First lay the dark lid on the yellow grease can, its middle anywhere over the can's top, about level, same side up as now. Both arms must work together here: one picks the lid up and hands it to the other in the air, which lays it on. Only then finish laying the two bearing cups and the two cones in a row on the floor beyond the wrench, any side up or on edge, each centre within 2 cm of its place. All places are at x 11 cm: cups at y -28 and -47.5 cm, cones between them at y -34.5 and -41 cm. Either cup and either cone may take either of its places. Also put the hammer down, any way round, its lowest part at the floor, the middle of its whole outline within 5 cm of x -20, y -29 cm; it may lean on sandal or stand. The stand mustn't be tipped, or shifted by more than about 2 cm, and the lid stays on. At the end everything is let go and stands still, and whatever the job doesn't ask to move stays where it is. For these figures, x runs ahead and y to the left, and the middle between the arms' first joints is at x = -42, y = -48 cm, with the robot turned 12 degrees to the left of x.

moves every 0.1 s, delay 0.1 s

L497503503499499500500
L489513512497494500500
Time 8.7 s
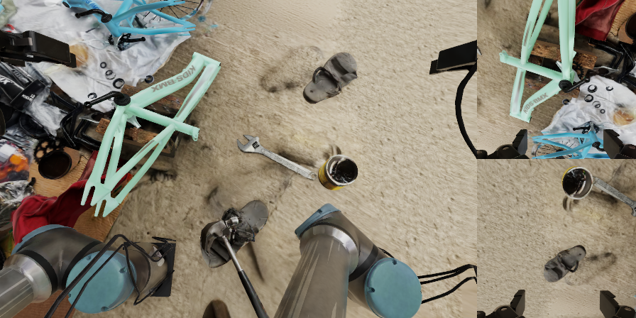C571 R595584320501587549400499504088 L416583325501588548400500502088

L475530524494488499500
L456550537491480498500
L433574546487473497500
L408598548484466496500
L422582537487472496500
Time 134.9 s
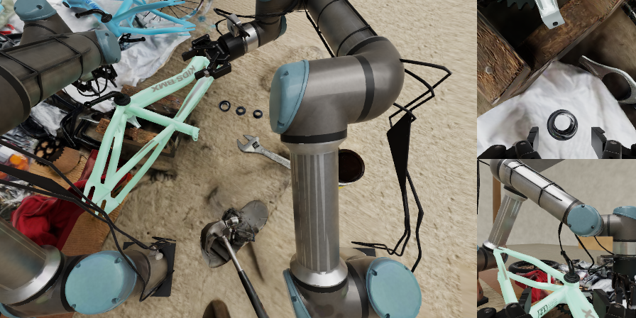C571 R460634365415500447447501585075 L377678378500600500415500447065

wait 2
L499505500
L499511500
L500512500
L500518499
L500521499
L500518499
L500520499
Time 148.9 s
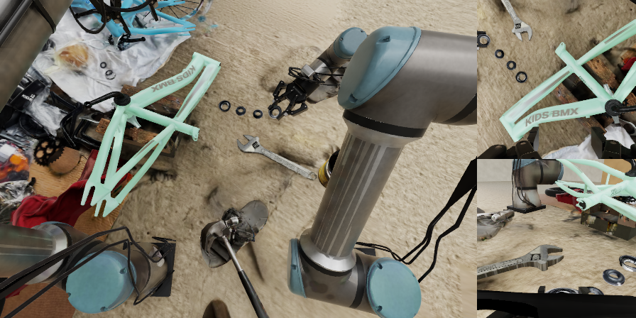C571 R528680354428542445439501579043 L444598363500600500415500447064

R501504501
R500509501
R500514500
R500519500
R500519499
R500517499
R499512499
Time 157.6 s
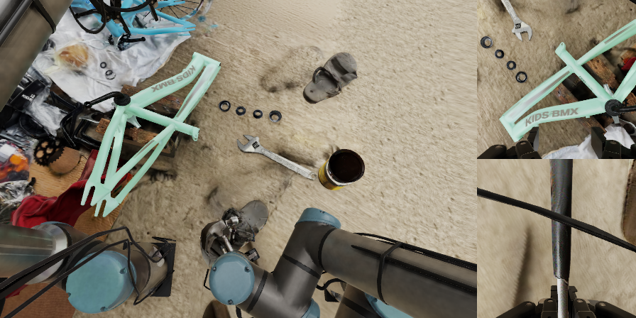C571 R497685233500600500413500452014 L444598363500600500415500447064

R499477501500500500486
R496459508500500500486
R492445515
R491445518
R491448520
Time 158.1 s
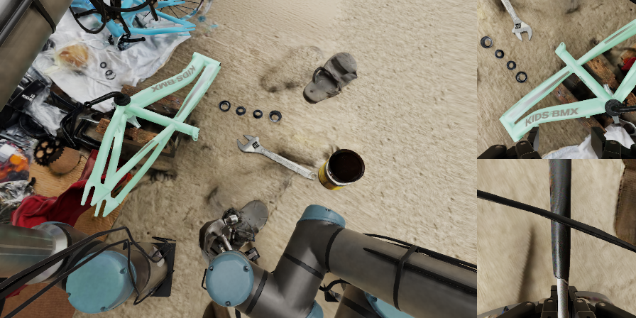C571 R497678234501600500413501451015 L444598363500600500415500447064

R494463515
R496475511
R497486506
R498492504
R498496503
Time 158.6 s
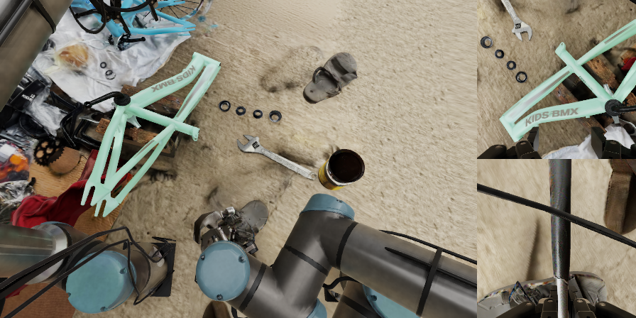C571 R495667238501600500413501451015 L444598363500600500415500447064

R498497502
R499498502
hold
hold
hold
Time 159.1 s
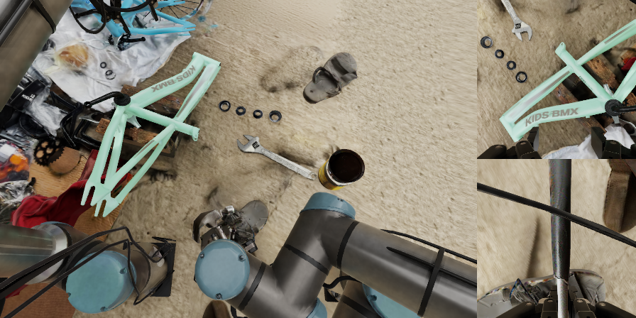C571 R495666239500600500413500452015 L444598363500600500415500447064

hold
R495500506500503500490
R483501523499511500490
R466503550498522500490
R450509580497534500490
R440518609496543500490
R452517593497536500490
R454527606496539500490
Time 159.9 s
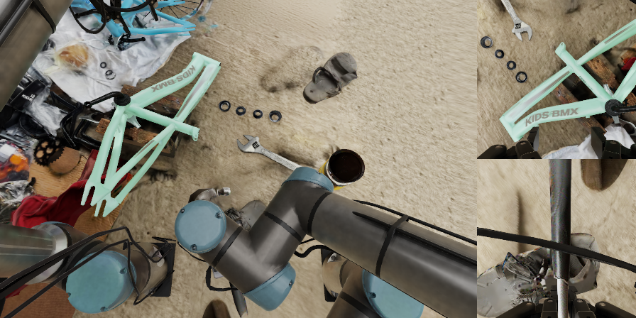C571 R484668256500600498403500474015 L444598363500600500415500447064

R461534610496540500490
R467539611496539499490
R476536594497533499490
R485527567498523499490
R492518540499514500490
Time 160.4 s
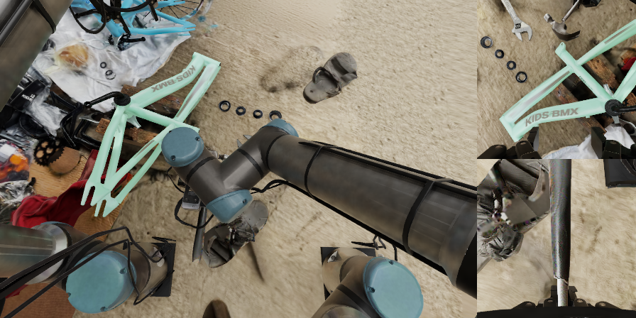C571 R472677289499600494401500516015 L444598363500600500415500447064

R496510521499507500490
R498506510499503500490
R499503504
R499502502
hold
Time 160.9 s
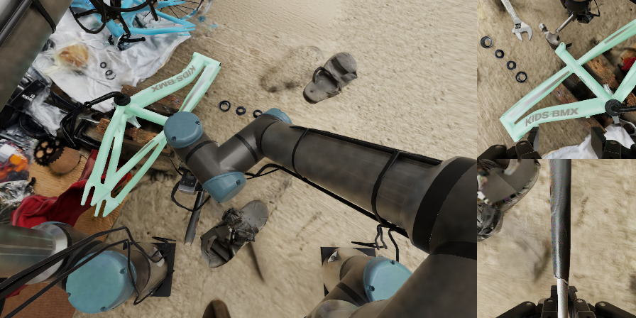C571 R471680295499600494402500522015 L444598363500600500415500447064

hold
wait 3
R501505499
R501511499
R500516499
R501520499
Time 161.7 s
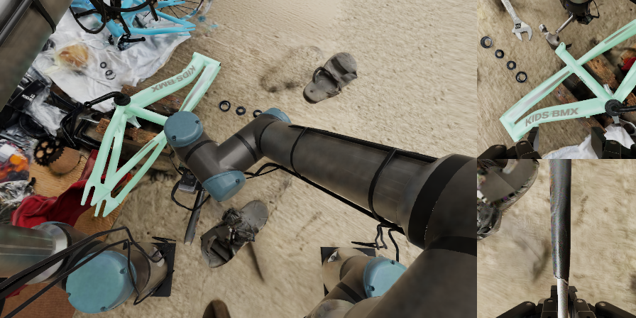C571 R471681295499600493402500522015 L444598363500600500415500447064

R500519499
R500516499
R500513499
R500511499
R500508499
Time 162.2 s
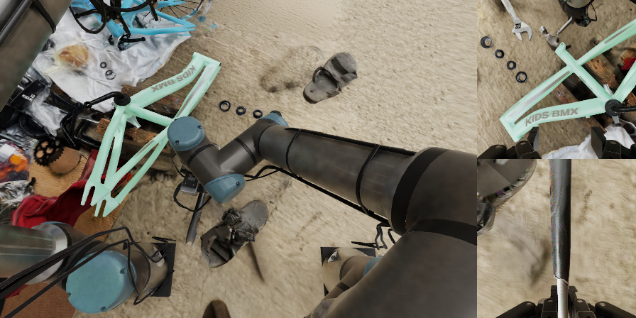C571 R471686295499600493402500522015 L444598363500600500415500447064

R501505499
R501503499501500500536
R501502499501500500536
R500501499501500500536
R500501499500500500536
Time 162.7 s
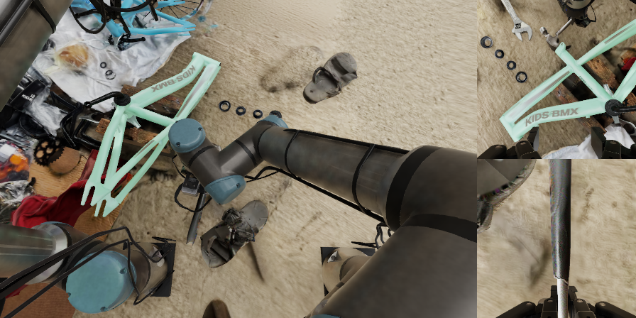C571 R471687295499600493402500522016 L444598363500600500415500447064

R500500499500500500533
R500500499500500500518
R500488500
R500477500
R500455500
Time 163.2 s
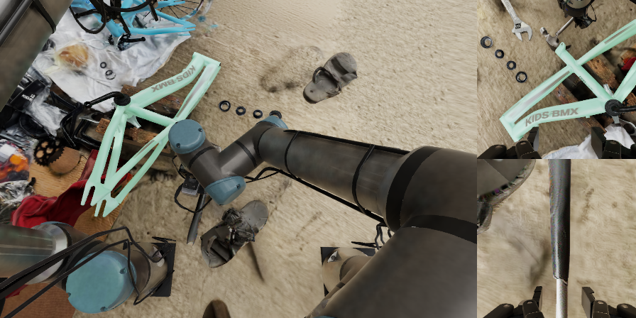C571 R471687294499600494402500522050 L444598363500600500415500447064

R500436501
R500422501
R500414501
R500423501
R500433501
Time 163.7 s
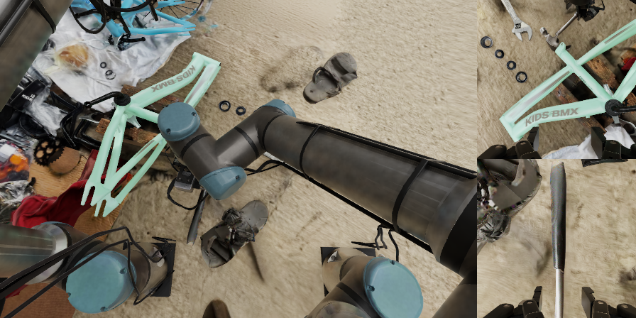C571 R471669294499600494402500522050 L444598363500600500415500447064

R500454500
R500470501
R500483501
R500491501
R500495501
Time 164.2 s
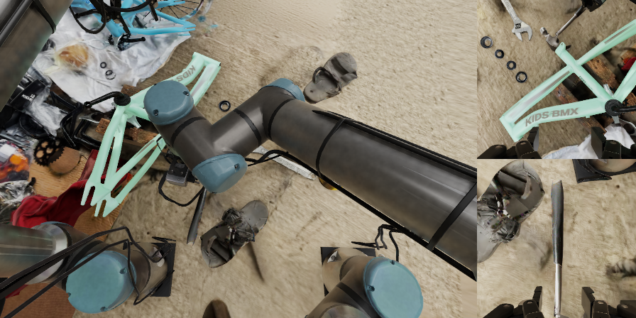C571 R471656294499600494402500522050 L444598363500600500415500447064

R500497501
R500498501
hold
hold
hold
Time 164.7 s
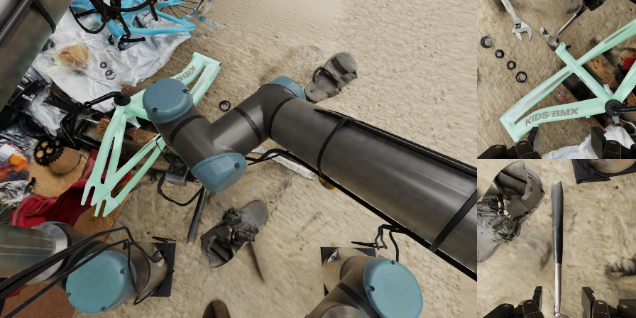C571 R471655294499600494402500522050 L444598363500600500415500447064

hold
hold
hold
hold
hold
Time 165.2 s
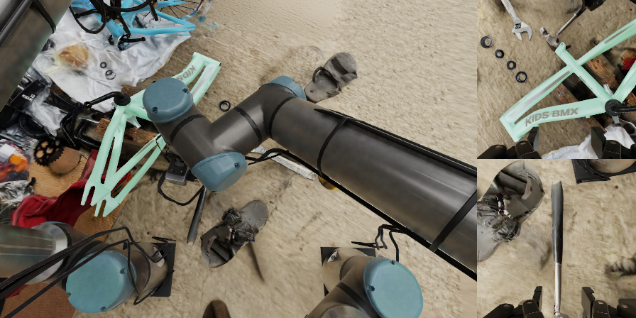C571 R471655294499600494402500522050 L444598363500600500415500447064

hold
hold
hold
hold
hold
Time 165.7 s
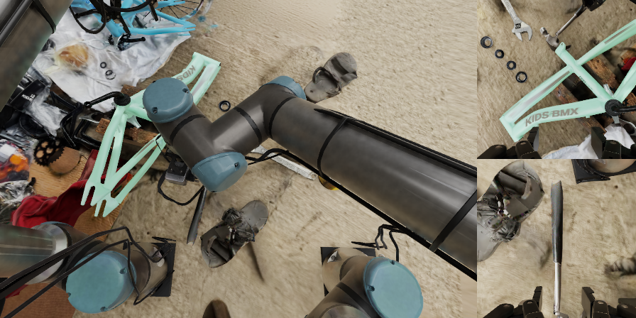C571 R471655295499600494402500522050 L444598363500600500415500447064

done
